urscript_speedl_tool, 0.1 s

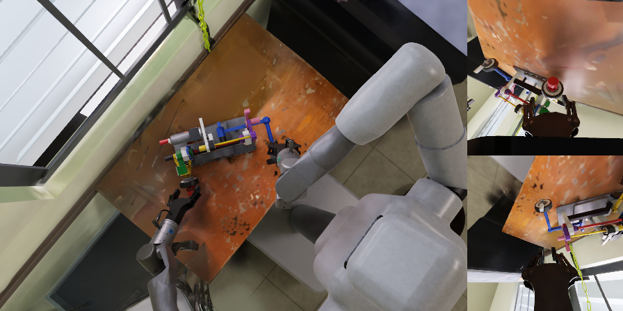R 145 1109 107, 0 92 40, -100 1 -2, 24. L -132 1244 -30, 28 66 70, -85 51 -14, 72. Camera 1330, 1 100 7, 100 -1 0

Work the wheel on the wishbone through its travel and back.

speedl(in_tool([0.000, 0.000, 0.000, 0.00, 0.00, 0.00]), a=5) # right
rq_move(170) # right
speedl(in_tool([0.016, 0.025, 0.011, -0.07, -0.02, 0.02]), a=5) # left
rq_move(1) # left
